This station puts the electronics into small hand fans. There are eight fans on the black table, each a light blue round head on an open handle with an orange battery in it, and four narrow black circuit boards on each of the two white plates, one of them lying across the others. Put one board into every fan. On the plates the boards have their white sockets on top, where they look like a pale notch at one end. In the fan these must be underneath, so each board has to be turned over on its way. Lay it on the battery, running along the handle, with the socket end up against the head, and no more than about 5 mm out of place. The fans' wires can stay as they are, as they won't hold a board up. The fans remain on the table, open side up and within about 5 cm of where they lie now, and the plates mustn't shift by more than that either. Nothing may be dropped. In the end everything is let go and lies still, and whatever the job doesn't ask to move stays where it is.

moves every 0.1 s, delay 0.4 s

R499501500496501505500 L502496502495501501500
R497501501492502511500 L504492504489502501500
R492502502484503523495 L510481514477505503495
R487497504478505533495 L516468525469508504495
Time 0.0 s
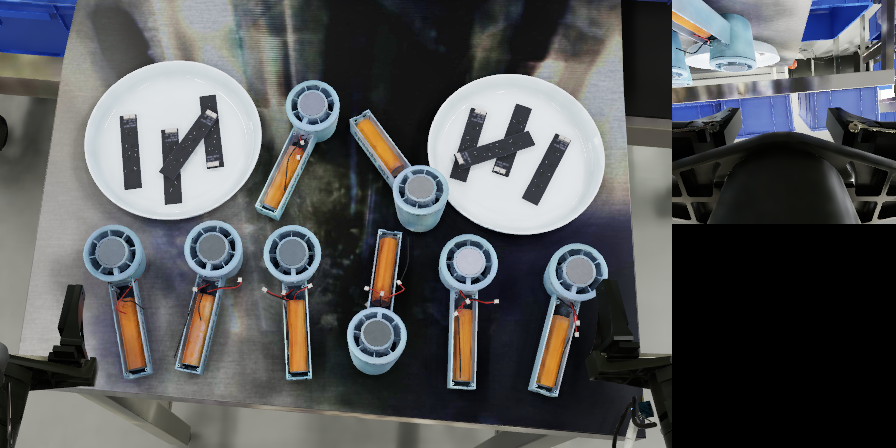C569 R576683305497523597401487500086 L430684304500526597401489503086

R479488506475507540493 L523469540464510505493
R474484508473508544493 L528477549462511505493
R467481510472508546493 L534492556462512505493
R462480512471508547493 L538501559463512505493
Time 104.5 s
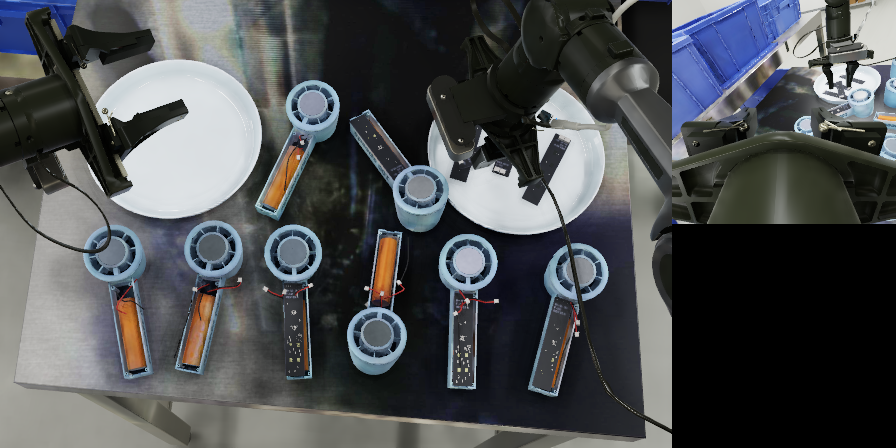C569 R538706350481598502532509406035 L464658346581531550541532415054

R502511503
R502508503500500499500
R502506503
R502506503
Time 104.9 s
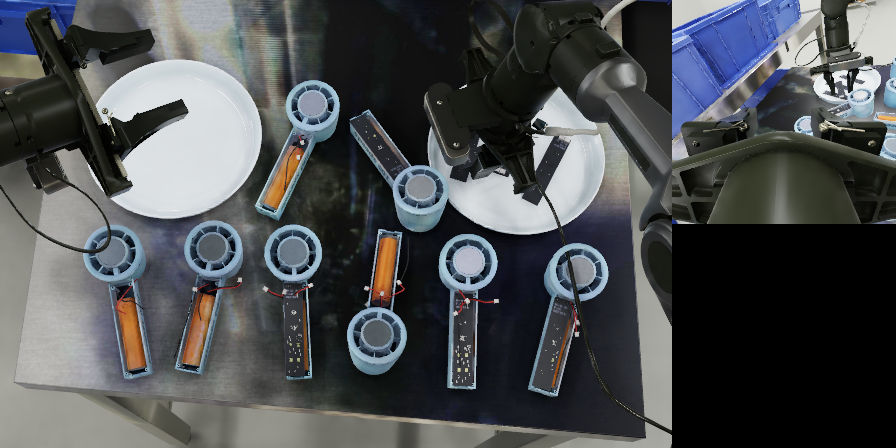C569 R538711350482598497530503405035 L464658346581531550541532415054

R502506502500500500465
R502507502500500500465
R503507500499500499479
R503508499498500499482
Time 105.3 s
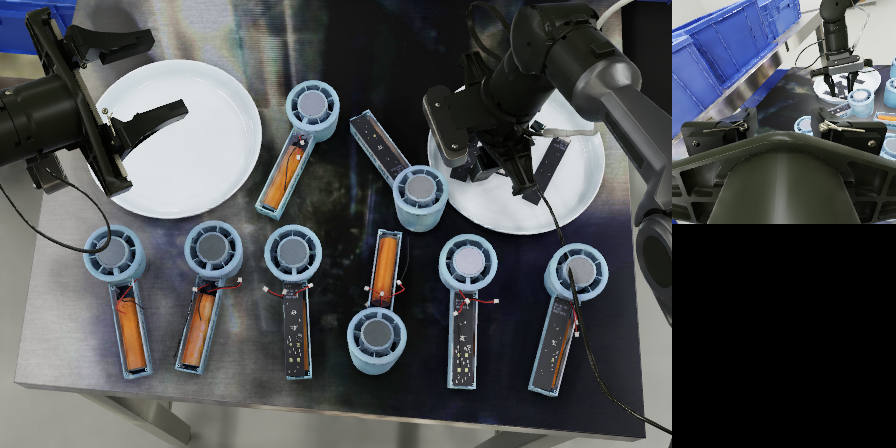C569 R538713350483598496530502405035 L464658346581531550541532415054

R503508499498500499482
R503508498498500499482
R503508498
R503508499
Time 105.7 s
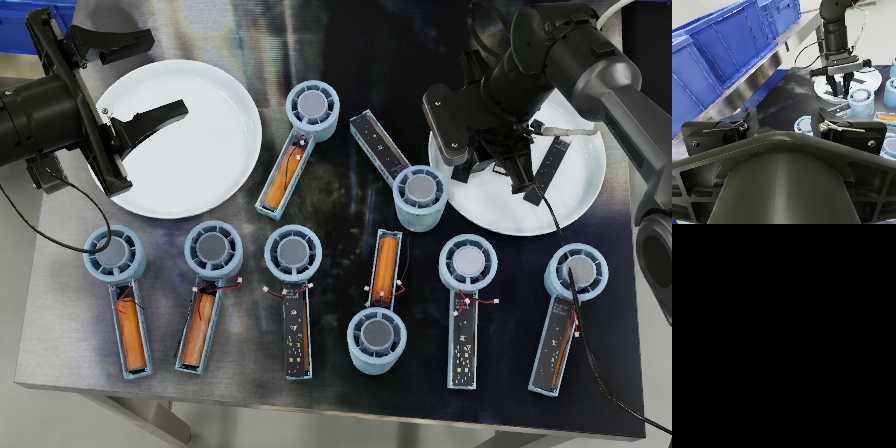C569 R538713350482598497530503405019 L464658346581531550541532415054

R503508499
R503508498
R503508498
R503508498
R503508498
R503508498
R502507499
R502498499500501500507 L508504495498503499500
R502490499502502500500 L516507491497505499500
R499480499503507503500 L535512480494512498500
R496470499505512506500 L550517469492517498500
R492461500504523511500 L558521458491521498500
R486456502502533516500 L560522450490523499500
R482455502498543521500 L553520450491522499500
R480455501494548525500 L545518452492520500500
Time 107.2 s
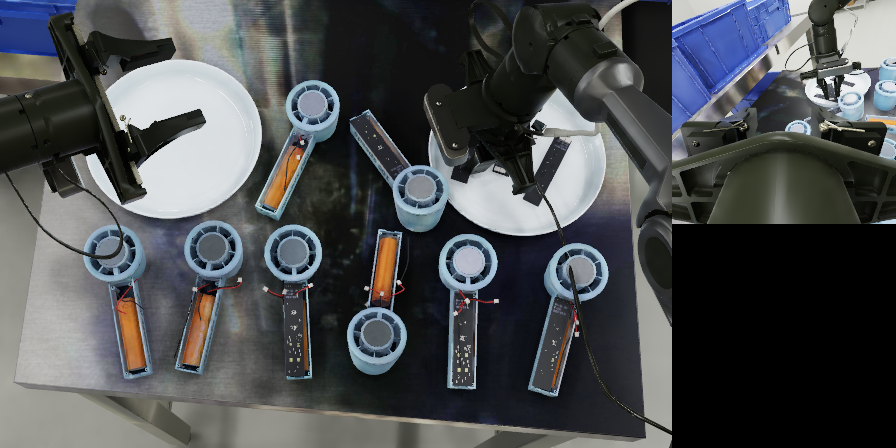C569 R539711350482598498528503404019 L470659343584531544535530411054

R478456498489550527500 L531514462494515500500
R475457496486549528500 L521510471495511500500
R472460490480547529500 L511507481496506500500
R469462486476544529500 L506505488497504500500
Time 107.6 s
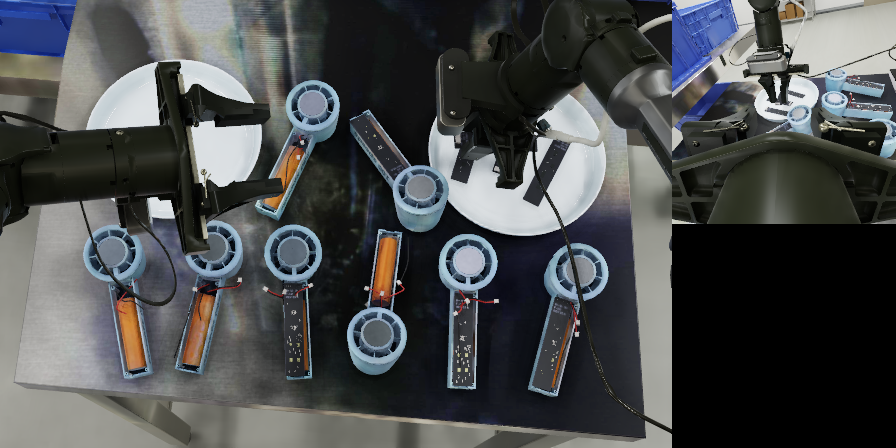C569 R536700350469595506492504400019 L489665329592534520513522403054

R465465479470541529500 L503504491498503500500
R461467474466537529500 L501503493498502500500
R460467470462534529500 L501503493
R460466468459532529500 L501503493
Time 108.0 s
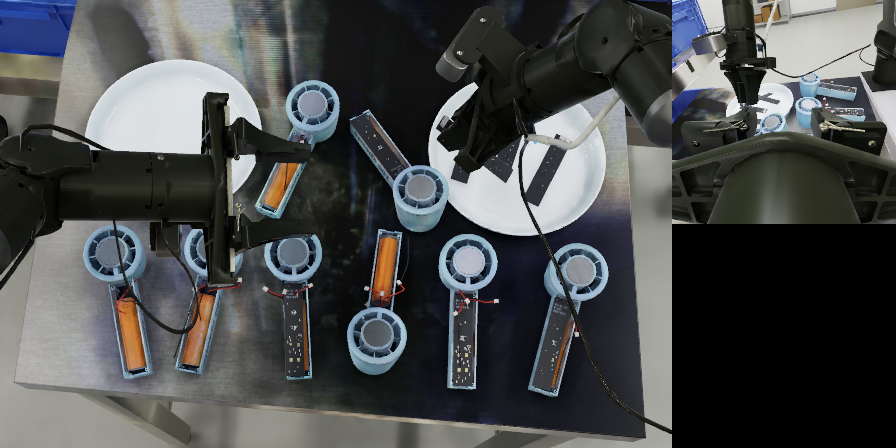C569 R529690348451586511444478420019 L496668322593534510504519402054

R460466467457529528500 L501503493
R462466468455528527500 L501503493
R467471471453526525500 L501503493
R470474473452525523500 L501503494
